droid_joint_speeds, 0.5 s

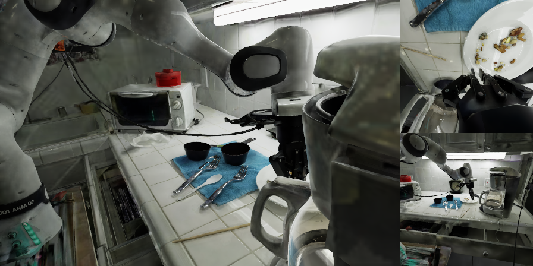R joints -11 36 -26 -90 0 124 61, 560 -420 50, -13 -22 -97, 99 -6 -12, 20. Camera 162 -696 374, 47 81 -36, 85 -52 -7

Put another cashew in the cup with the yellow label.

[-0.01, 0.00, 0.02, 0.00, -0.01, 0.00, 0.01, 0.77]
